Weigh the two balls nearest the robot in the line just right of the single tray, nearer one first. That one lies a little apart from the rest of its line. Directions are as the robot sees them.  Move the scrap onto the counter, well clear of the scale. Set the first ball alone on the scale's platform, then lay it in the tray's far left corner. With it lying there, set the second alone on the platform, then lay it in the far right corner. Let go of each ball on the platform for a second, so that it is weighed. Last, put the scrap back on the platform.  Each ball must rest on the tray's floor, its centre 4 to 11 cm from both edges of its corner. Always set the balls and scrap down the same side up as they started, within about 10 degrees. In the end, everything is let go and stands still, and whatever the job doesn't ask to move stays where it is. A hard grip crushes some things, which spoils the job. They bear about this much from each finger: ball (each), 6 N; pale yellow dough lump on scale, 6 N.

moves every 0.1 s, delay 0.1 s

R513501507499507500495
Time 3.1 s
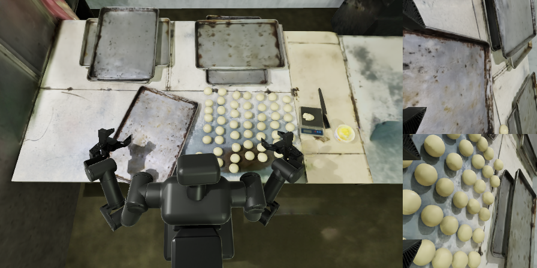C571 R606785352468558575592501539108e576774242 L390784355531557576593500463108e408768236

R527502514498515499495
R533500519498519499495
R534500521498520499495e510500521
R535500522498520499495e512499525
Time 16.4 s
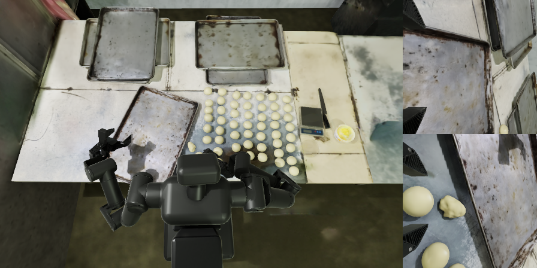C571 R503801320448573545565499576073e608756261 L390784355531557576593500463108e408768236

hold
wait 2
R496510502500500500495
R492521505499500500495
R491527506499500500495
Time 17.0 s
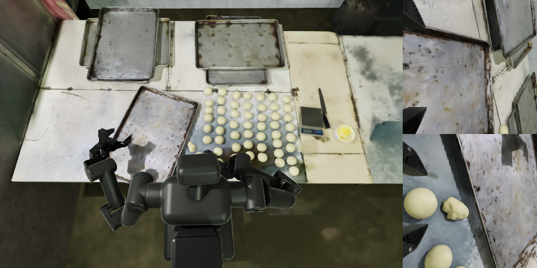C571 R503804320448573544564500576073e609756260 L390784355531557576593500463108e408768236

R492525508500500500495
R494520504499500500495
R495514503
R497507503500500500495
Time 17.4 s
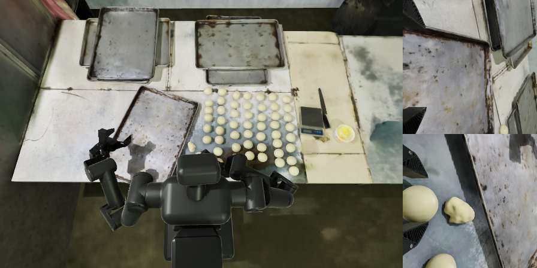C571 R500813322448573544565500576067e606758261 L390784355531557576593500463108e408768236

R499503502500500500495
R500500502500501500495
R500500501500501500495
R500500501500500500495
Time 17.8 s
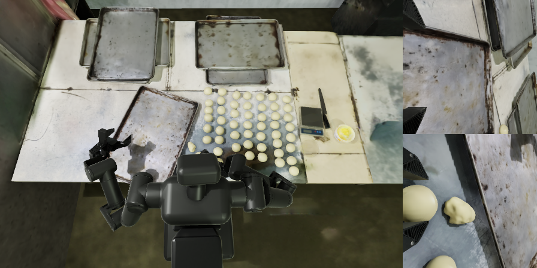C571 R499814323448573544565500576062e606759261 L390784355531557576593500463108e408768236

R500500501500500500495
R500500501500500500495
R501500501500500499495
R500500501500500499495
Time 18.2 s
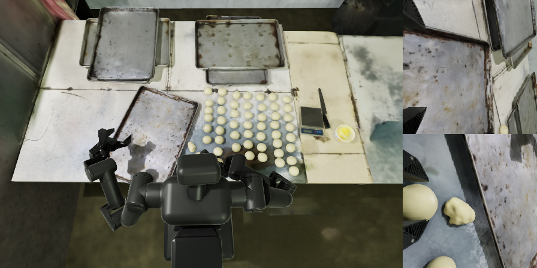C571 R499814323448573544565501576057e606759261 L390784355531557576593500463108e408768236

R500500501501500500495
R500500501501500500495
R500501498499500500508
R501495498
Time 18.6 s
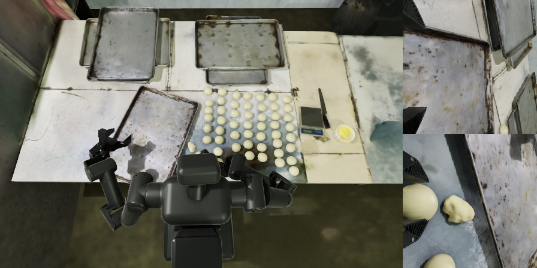C571 R500814323448573544565500576055e606759261 L390784355531557576593500463108e408768236

R502488501
R503478503
R503472504
R503470506
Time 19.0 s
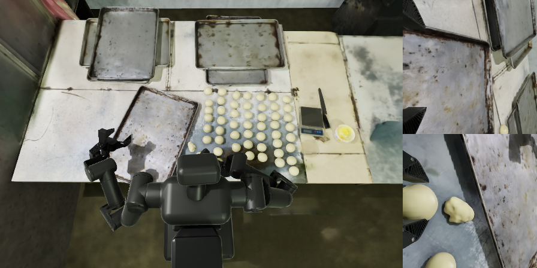C571 R501809322448574543565501576055e606759262 L390784355531557576593500463108e408768236

R503472507
R502483506
R500492505
R499497502
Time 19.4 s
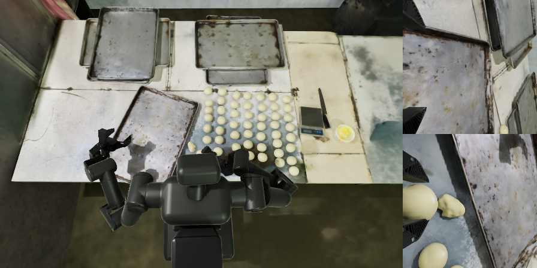C571 R502802323448574543565501576055e605759263 L390784355531557576593500463108e408768236

R499497502
R499497502
R499498502
R499498501
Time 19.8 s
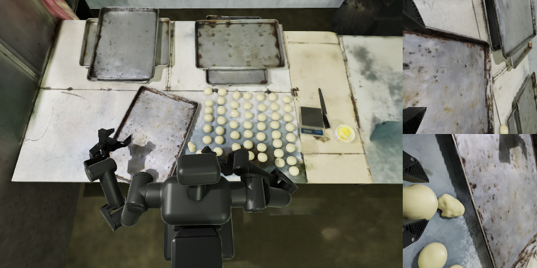C571 R502801323448574544565501576055e605759263 L390784355531557576593500463108e408768236

hold
hold
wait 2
R512498508500504500500
R524496516500509500500
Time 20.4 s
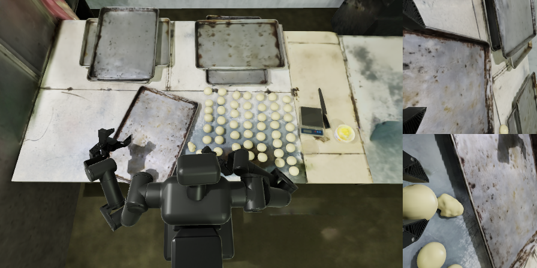C571 R502800324448573544566501576055e606759263 L390784355531557576593500463108e408768236

R540496526500514499500
R548495530500517499500
R557495535500520499500
R560496535500521499500
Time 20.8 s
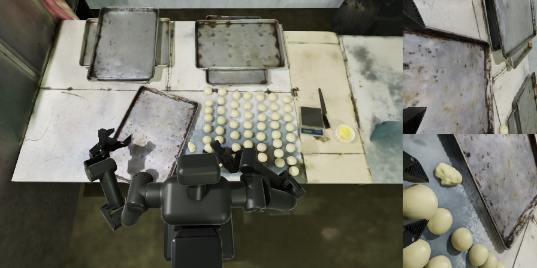C571 R518797334458573554579501561055e612753258 L390784355531557576593500463108e408768236

R563497535500520499500
R562497533499519499500
R564497532499519499500e504493485
R564496532500520499500e500499486
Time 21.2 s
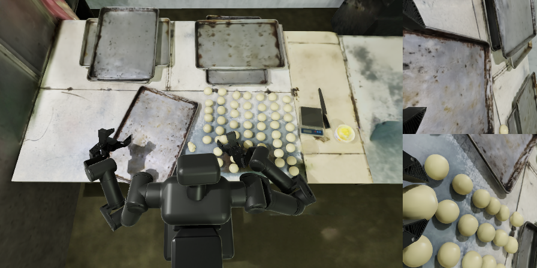C571 R542795347474573564593500537055e617745252 L390784355531557576593500463108e408768236

R564497530499520499500
R564497529499518500500
R565496528500518500500
R566497527500518499500
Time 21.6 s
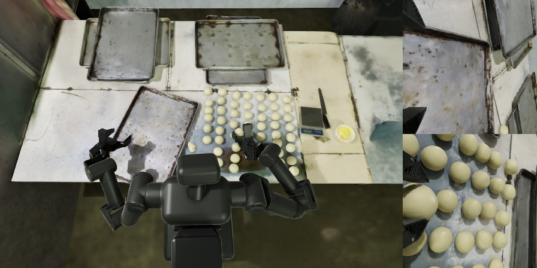C571 R567793358492573568599500511055e618744249 L390784355531557576593500463108e408768236

R566498525500517499500
R567496525500516500500e499503504
R567496524500516500500e499503506
R567496523500516500500
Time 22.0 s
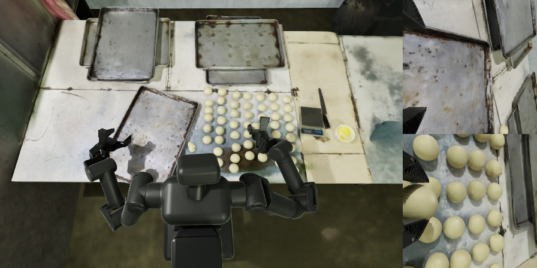C571 R594792367508573567599500488055e618744250 L390784355531557576593500463108e408768236

R567497521500515500500
R568496520501515500500
R568497519500515500500
R569497518500514499500
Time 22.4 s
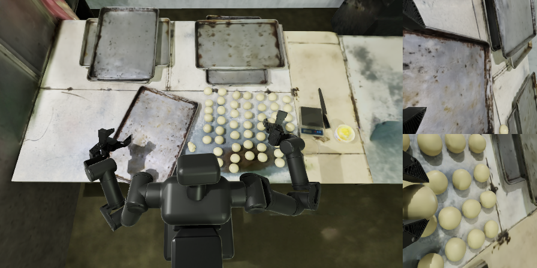C571 R620791374522573564595500468055e619742254 L390784355531557576593500463108e408768236

R567497517500513500500
R567499516500513500500
R568498517500514499500e501494526
R568498517500514499500e499494530
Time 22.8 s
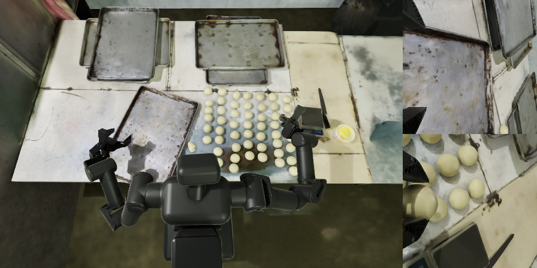C571 R648790380534573559587500450055e621738262 L390784355531557576593500463108e408768236

R566497517500513501500
R567496517500513500500
R565498517500513500500
R561501517501513500500
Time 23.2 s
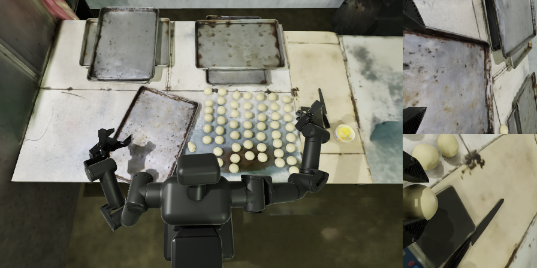C571 R675790385544573552576499435055e621735275 L390784355531557576593500463108e408768236

R544513513501510500500
R526525509501506501500
R510528504
R504523500
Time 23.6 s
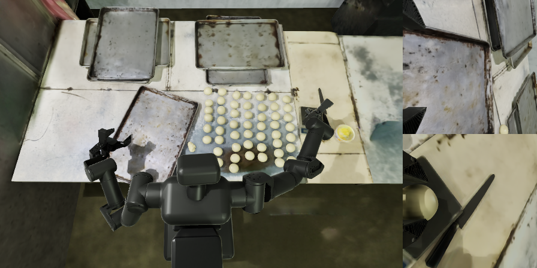C571 R691797389550573547568500427055e617732290 L390784355531557576593500463108e408768236

R501516499
R501513498
R501507499
R501503498
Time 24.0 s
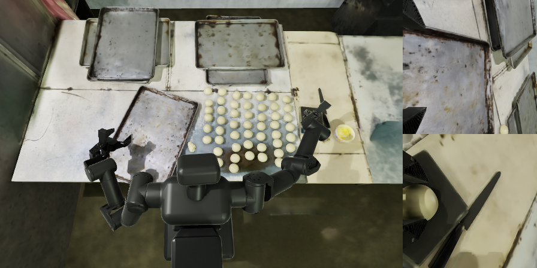C571 R691803389550573547568501427055e615733292 L390784355531557576593500463108e408768236

R501501498499500500518
R501501498499500500518
R501501499500501500514
R501502498499501500506
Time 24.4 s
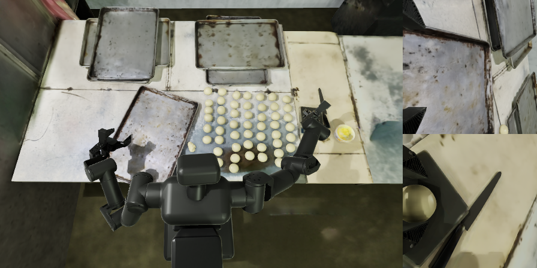C571 R691803389550573547568500427069e614733293 L390784355531557576593500463108e408768236

R501502498
hold
hold
hold
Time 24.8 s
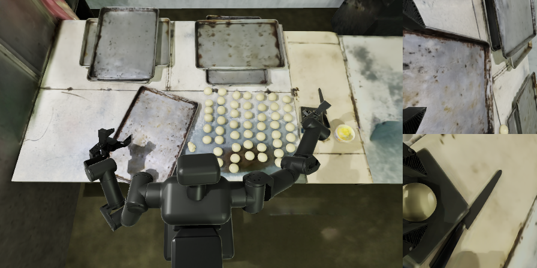C571 R692803389550573546567500426072e614733293 L390784355531557576593500463108e408768236

hold
R499502501
R498504502
R498503502
hold
R501500501501500500495
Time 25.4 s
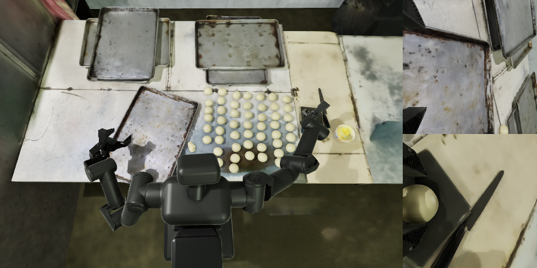C571 R691804389550574546567500426072e614733294 L390784355531557576593500463108e408768236

R501500501501500500495
R500501499500500500495
R500501499500500500495
R500500500500500500495
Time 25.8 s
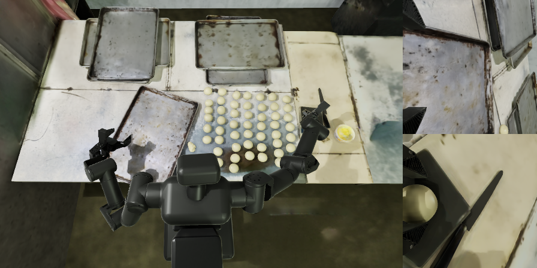C571 R691804389550573546567500426068e614733294 L390784355531557576593500463108e408768236

R500499501500500500495
R500499501500500500495
R500500500500500500495
R500500500500499500495
